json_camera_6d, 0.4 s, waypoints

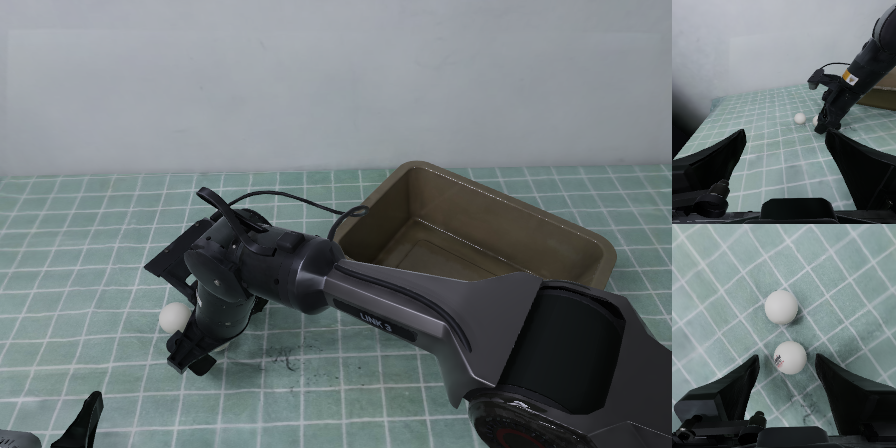R -145 136 585, -25 52 82, 54 -62 56, 68. L -258 151 403, 4 -48 88, 99 12 2, 100. Camera 547, -2 -68 -73
{"right": {"position": [-0.145, 0.136, 0.585], "rotation": [-0.801, -0.585, 0.126, 0.543, -0.622, 0.564], "gripper": 0.068}, "left": {"position": [-0.258, 0.151, 0.403], "rotation": [0.112, -0.871, -0.478, 0.993, 0.119, 0.016], "gripper": 0.100}}

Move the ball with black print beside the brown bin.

{"right": {"position": [-0.150, 0.137, 0.592], "rotation": [-0.789, -0.604, 0.112, 0.553, -0.618, 0.559], "gripper": 0.068}, "left": {"position": [-0.258, 0.151, 0.403], "rotation": [0.112, -0.871, -0.479, 0.993, 0.119, 0.016], "gripper": 0.100}}
